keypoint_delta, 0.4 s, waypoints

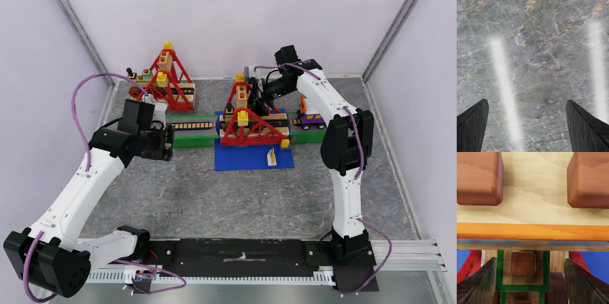R 48 689 559, -86 51 -2, -2 0 100, 47. L -226 669 381, 11 82 56, 98 0 -19, 54. Camera 850, -3 87 49, 100 3 0

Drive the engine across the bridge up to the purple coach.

R499492496499498495499498504 L500500500504500499496500501
